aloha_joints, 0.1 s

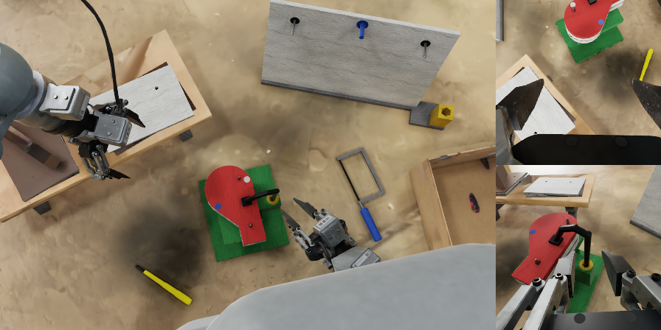R joints -110 63 7 113 4 3 5, 241 -68 199, 76 42 -49, 47 -88 -2, 32. L joints 16 -32 29 -94 -5 3 82, 382 191 303, -19 -43 -88, -91 42 0, 95. Camera 112 45 1191, 22 -5 -97, -21 -98 0
[0.285, -0.566, 0.498, -1.643, -0.086, 0.055, 1.431, 0.94, -1.922, 1.099, 0.120, 1.964, 0.061, 0.047, 0.084, 0.32]

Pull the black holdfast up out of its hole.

[0.243, -0.556, 0.558, -1.642, -0.116, 0.052, 1.404, 0.94, -1.824, 1.152, 0.097, 1.873, 0.080, 0.048, 0.057, 0.31]
